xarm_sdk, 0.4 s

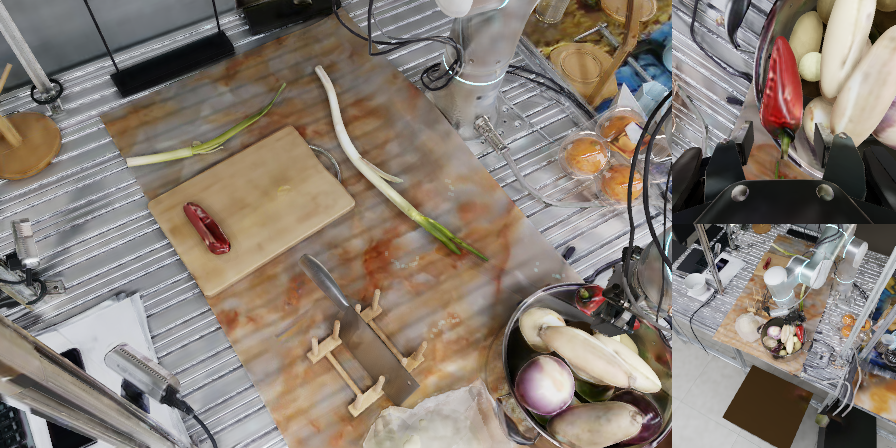R 112 496 192, -22 -12 -97, 83 50 -25, 55. Camera 623 546 990, -24 -39 -89, -88 48 2
arm.set_servo_cartesian([112.2, 495.6, 192.3, -165.3, -0.5, 121.3])
arm.set_gripper_position(483)

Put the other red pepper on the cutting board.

arm.set_servo_cartesian([106.3, 490.6, 170.8, -164.8, -0.2, 121.4])
arm.set_gripper_position(488)
